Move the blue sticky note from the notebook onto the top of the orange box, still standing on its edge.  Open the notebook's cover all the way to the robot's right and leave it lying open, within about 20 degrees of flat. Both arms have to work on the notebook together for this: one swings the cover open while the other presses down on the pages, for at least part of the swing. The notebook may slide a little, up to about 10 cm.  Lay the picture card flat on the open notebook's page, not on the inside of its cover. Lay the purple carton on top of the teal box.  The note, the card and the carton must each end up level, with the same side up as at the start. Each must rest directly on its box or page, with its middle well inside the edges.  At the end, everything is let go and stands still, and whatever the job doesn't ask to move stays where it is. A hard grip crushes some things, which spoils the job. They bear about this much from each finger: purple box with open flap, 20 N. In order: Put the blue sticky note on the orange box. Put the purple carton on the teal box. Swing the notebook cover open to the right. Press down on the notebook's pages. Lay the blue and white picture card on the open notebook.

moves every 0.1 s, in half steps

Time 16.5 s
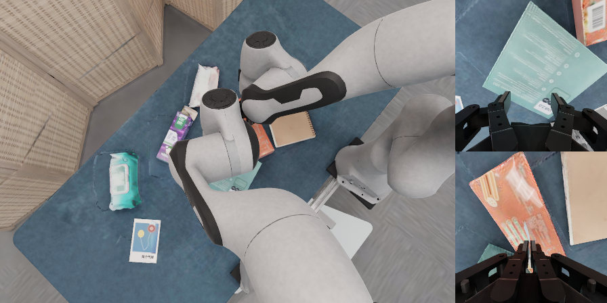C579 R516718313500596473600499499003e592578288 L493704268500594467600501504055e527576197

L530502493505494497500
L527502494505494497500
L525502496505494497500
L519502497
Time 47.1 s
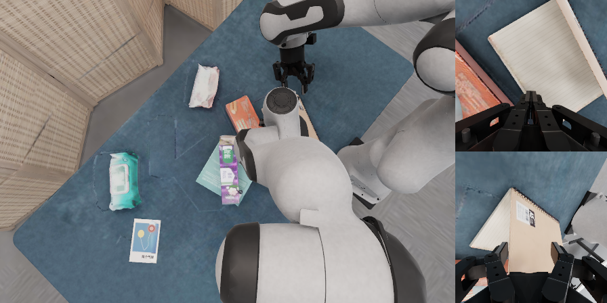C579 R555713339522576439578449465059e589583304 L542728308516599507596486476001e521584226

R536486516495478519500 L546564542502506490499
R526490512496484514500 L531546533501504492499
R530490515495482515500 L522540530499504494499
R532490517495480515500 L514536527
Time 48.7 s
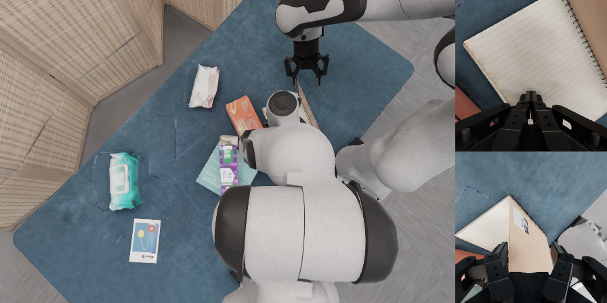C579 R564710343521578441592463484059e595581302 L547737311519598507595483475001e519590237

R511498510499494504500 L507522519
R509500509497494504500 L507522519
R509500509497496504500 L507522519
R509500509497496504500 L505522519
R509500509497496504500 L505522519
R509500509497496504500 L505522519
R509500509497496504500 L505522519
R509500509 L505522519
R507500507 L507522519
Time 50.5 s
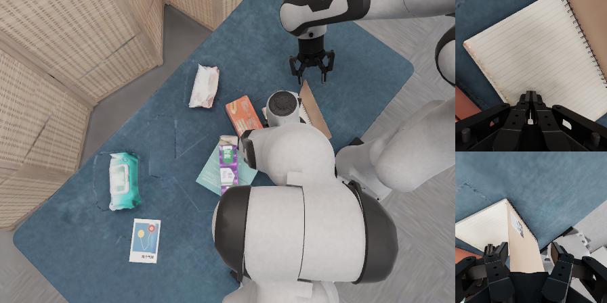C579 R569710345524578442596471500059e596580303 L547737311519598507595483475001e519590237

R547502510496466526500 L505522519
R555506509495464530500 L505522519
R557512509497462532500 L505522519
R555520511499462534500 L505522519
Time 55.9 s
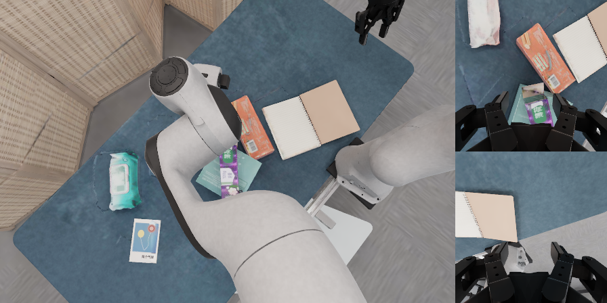C579 R609686370518587454593500537059e614577293 L491680302520598509596483476060e526575195

R499502504 L491488494498506502500
R499502504 L491488494498506502500
R499502504 L490490496
R499502504 L493492495
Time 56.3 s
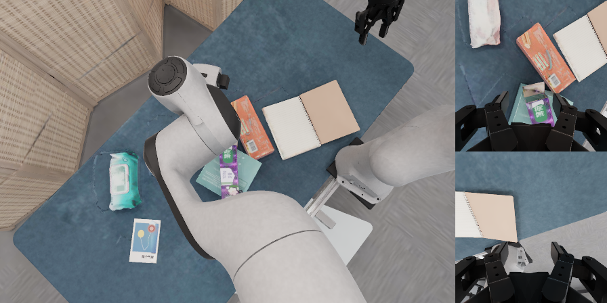C579 R609686370518587454593500537059e614577293 L490680301520598508595483475060e526575195

R499502504 L495492495
L495492495
L495492495
L495492495
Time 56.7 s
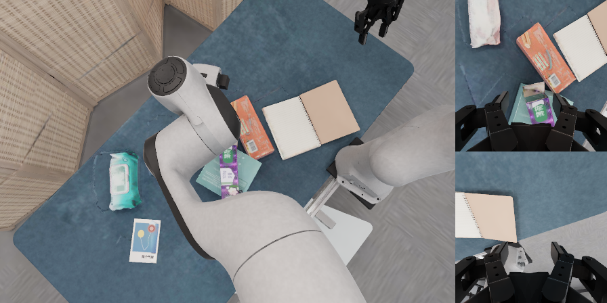C579 R609686370519587454593499537059e613577294 L490680301520598508595483475060e526575195

L495492495
L496494497
L498496500
hold
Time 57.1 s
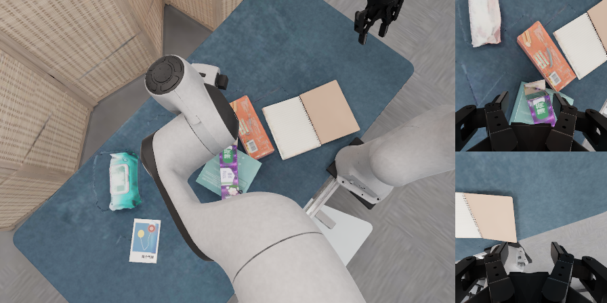C579 R609686370519587454593499537059e613577294 L489679301520598508595483474060e526575195

hold
hold
hold
hold
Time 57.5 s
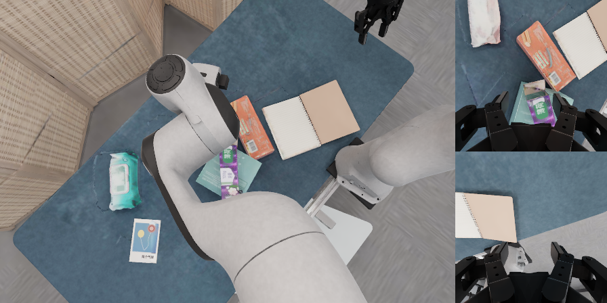C579 R609686370519587454593499537059e613577294 L489679301519598507595483474060e526575195

hold
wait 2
L488504498498498498500e495500505
L460516485497492495500e485500516
L414534468493482491500e469502527
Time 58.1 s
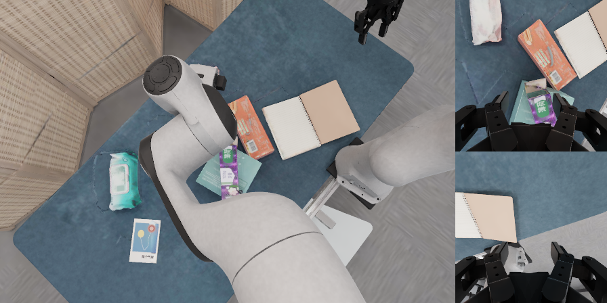C579 R609686370519587454593499537059e613577294 L487679299520598507595482476060e526576196

L365556442492472485500e449504542
L326582413489462478500e422508554
L298604383490452472500e395512558
L292618355491446466500e374520555
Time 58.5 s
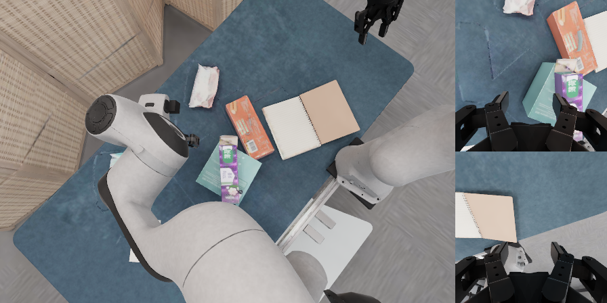C579 R609686370519587454593499537059e613577294 L462688283526596507597474496060e519576199

L356592398494460473500e398518544
L366594385496458473500e391524533
L377596369499454471500e388530518
L377602332503446468500e377536498
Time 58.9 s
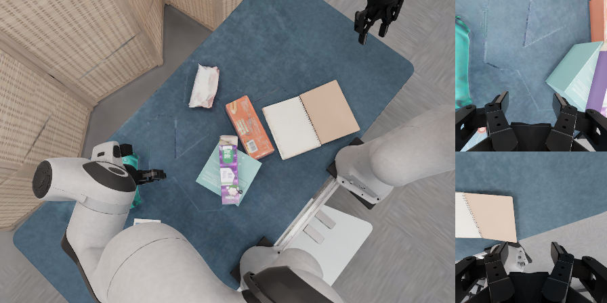C579 R609686370519587454593499537059e613577294 L440701260535593509591464518060e505579202

L383608305507440467500e368540477
L402608302511442467500e371544461
L433598335513448472500e386544455
L459580388514458478500e409540461
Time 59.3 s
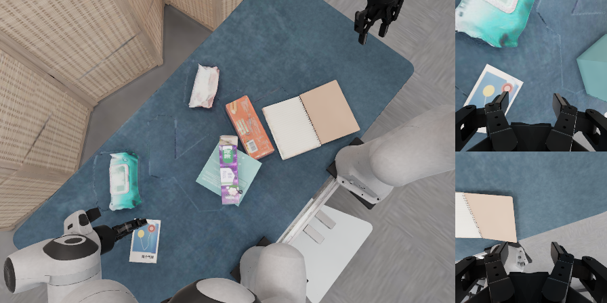C579 R609686370519587454593499537059e613577294 L426715225543587522577451541060e490583196

L476556446511470483500e435532475
L485532494509482491500e459522491
L489516520507490495500
L491508529507494497500
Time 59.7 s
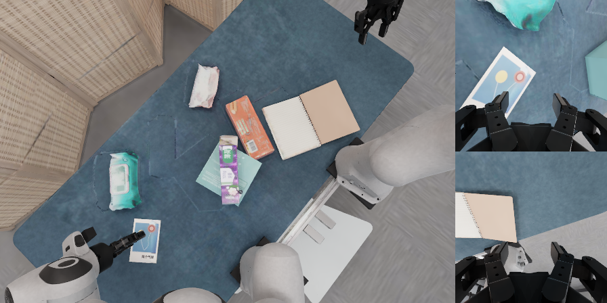C579 R609686370519586454593499537059e613577294 L424719218545585527572447546060e484585193

L494506527507494497500
L494508525507494497500
L494510523506494499500
L494512523506494499500
L494512523506494499500
L494512523506494499500
L494512523506494499500
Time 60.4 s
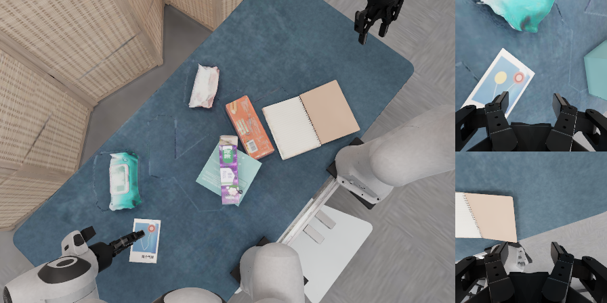C579 R609686370519587454593500537059e613577294 L424719218546585527571447546060e484586193

L494512523506494499500
L495512517504496499500
L494512511
L493512503
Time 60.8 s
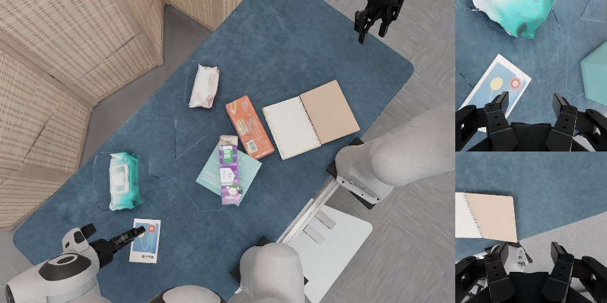C579 R609686370519587454593500537059e613577294 L424720221546584530570445546060e484586193

L492508499
L492506497
L494504497
L494504497
L494504497
L494504497
L494504497
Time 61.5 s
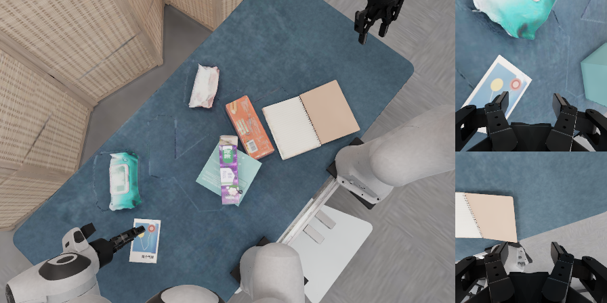C579 R609686370519587454593500537059e613577294 L424720221546584530570445546060e483586194

L494504497
L496504497
L498504500
hold
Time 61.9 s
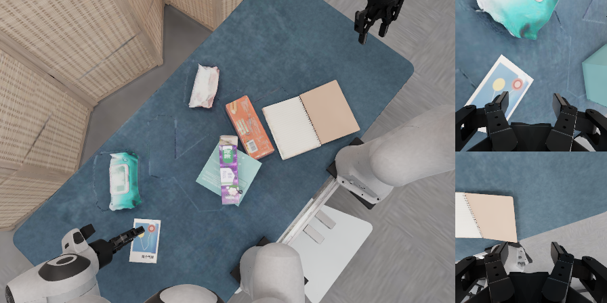C579 R609686370519587454593500537059e613577294 L423720221546584530570445546060e483586194

hold
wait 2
L497524518
L492548535
L493558543
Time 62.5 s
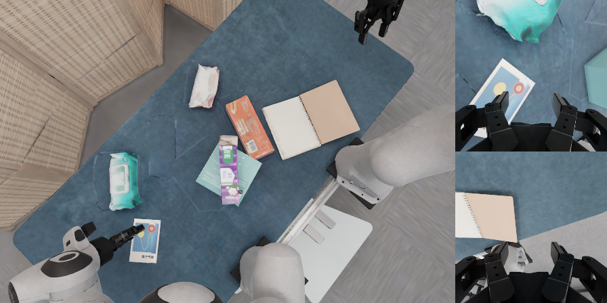C579 R609686370519587454593500537059e613577294 L423723223545584530570446546060e481588194

L493570541
L494574536
L494562523
L494550513
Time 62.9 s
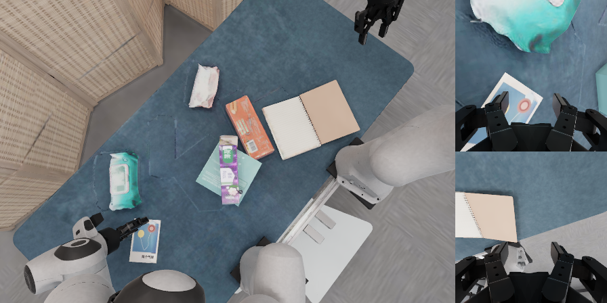C579 R609686370519587453593500537059e613577294 L423734228545584529570446546060e474592197

L497534506
L498522500
L506514491
L511508480
